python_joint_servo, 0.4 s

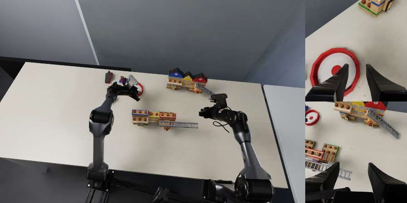R joints 11 79 -63 19 47 -16, 346 -218 247, 57 25 -78, 24 -96 -14, 55. L joints -5 126 -92 -59 40 87, 542 188 70, 51 -49 -71, -72 -70 -5, 32. Camera -120 43 1056, 51 3 -86, 10 -99 3
right.servo_j([0.186, 1.374, -1.100, 0.335, 0.820, -0.287])
right.gripper.move(0.055)
left.servo_j([-0.084, 2.201, -1.613, -1.024, 0.691, 1.518])
left.gripper.move(0.032)

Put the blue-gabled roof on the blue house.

left.servo_j([-0.077, 2.207, -1.589, -1.054, 0.698, 1.514])
left.gripper.move(0.031)
